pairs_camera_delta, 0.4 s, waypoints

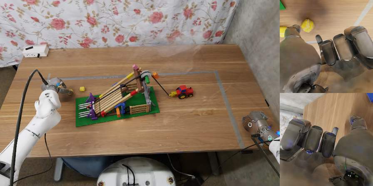R 571 143 924, 67 -11 73, 58 70 -42, 36, tips -47 -141 241, -44 -187 241, -19 -148 138, 2 -149 134, 22 -157 126. L -405 -15 1047, 13 42 90, -78 -52 36, 44, tips -76 141 227, -75 195 227, -35 155 127, -17 158 124, 2 165 116. Camera 896, 0 -56 -83

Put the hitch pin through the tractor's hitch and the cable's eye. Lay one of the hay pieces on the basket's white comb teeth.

R: position x=+52 y=+50 z=+3 rotation rx=+3.1 ry=+5.4 rz=-6.2 grip=-1 thumb thumb_x=+0 thumb_y=+1 thumb_z=+0 index index_x=+0 index_y=+1 index_z=+0 middle middle_x=+0 middle_y=+0 middle_z=+0 ring ring_x=+0 ring_y=+0 ring_z=+0 little little_x=+0 little_y=+0 little_z=+0 | L: position x=-2 y=+0 z=+0 rotation rx=-0.1 ry=-0.2 rz=+0.0 grip=+3 thumb thumb_x=+0 thumb_y=+1 thumb_z=+0
